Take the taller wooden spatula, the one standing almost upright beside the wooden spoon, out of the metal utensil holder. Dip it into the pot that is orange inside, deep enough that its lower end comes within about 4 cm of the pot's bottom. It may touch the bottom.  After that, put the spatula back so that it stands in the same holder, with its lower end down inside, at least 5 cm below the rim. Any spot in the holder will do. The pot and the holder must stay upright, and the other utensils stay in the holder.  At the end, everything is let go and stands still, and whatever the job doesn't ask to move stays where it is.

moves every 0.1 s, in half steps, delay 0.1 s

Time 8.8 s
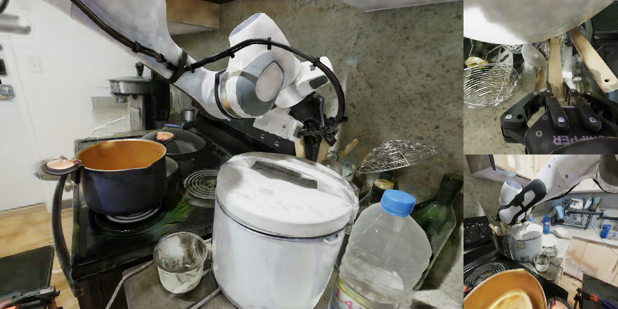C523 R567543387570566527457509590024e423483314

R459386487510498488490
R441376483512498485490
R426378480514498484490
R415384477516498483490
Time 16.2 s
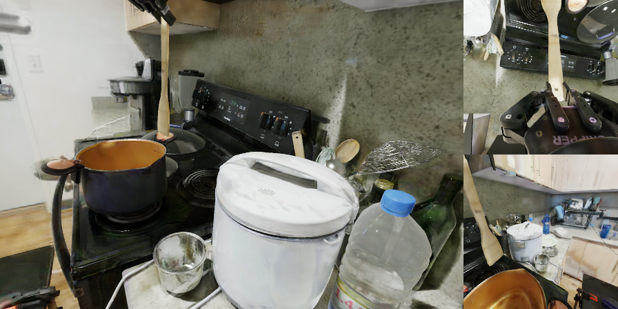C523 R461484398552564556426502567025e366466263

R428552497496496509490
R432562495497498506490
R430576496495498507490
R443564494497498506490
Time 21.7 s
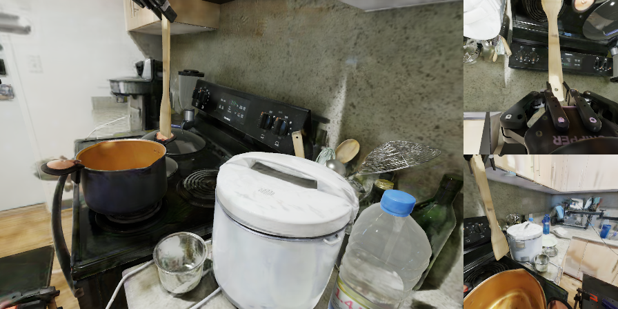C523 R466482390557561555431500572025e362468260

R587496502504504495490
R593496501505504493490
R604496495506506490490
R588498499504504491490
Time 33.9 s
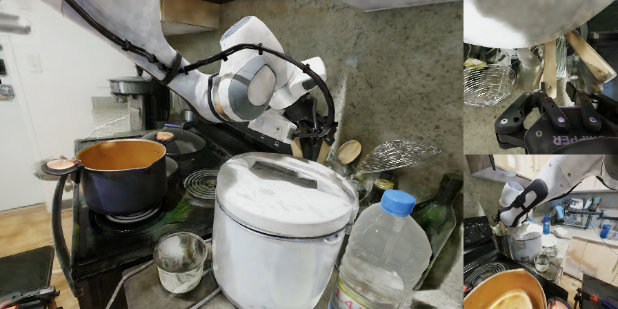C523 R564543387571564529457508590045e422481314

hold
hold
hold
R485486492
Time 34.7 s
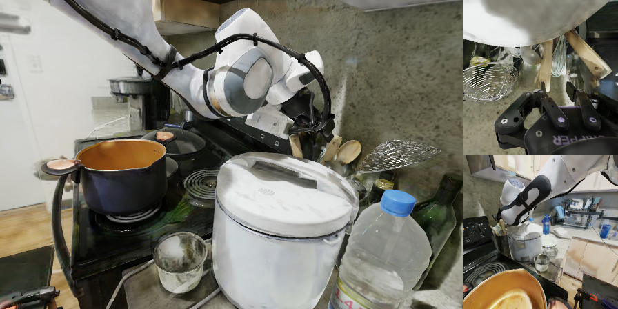C523 R561539385572563529457508590045e418478313

R418442460
R439466471
R461488482
R480502492
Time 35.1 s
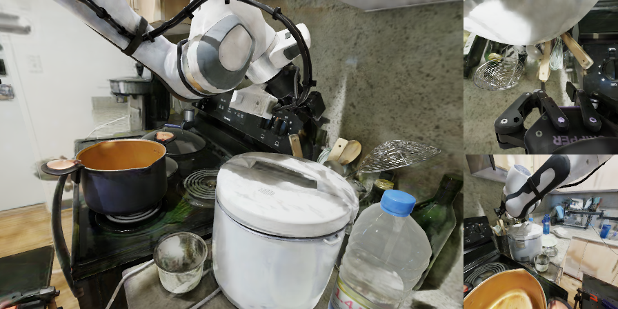C523 R551530380572564528457508590045e408471307

R493508499
R499506503
R502500504
R505498504
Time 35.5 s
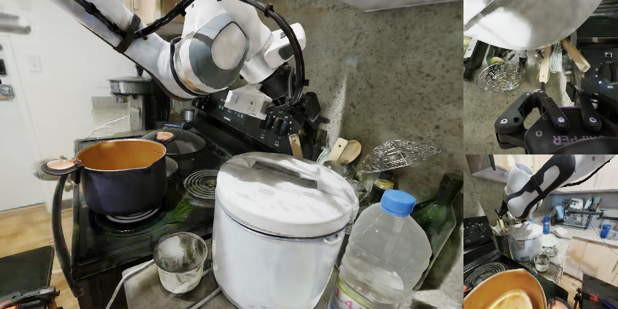C523 R549531379571565528457508590045e407470306

R505496504
R505496504
R504496503
R504496503
R504496503
R504496503
R504498503
R504498503
R503500501
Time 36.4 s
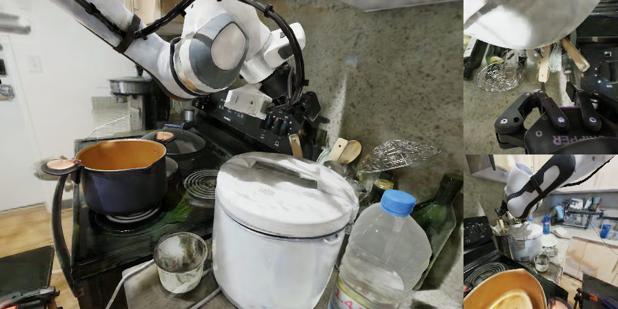C523 R549531380571564528457508590045e407470306

hold
hold
hold
hold
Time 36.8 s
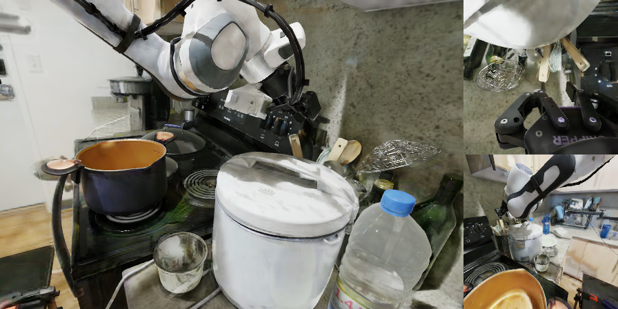C523 R549530380571564529457508590045e407470306

hold
hold
hold
hold
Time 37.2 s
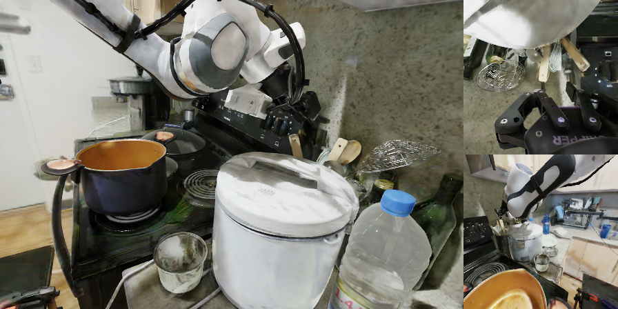C523 R549530380571564529457508590045e407470306

hold
hold
hold
hold
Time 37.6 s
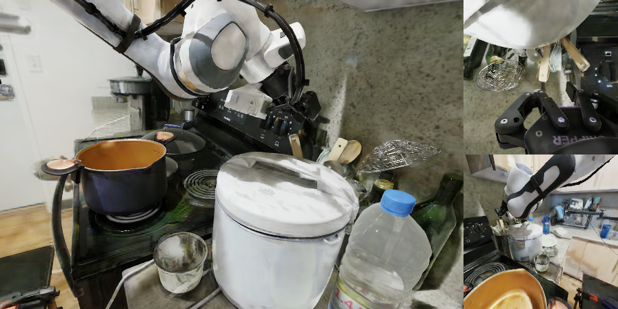C523 R549530380571564529457508590045e407470306

done
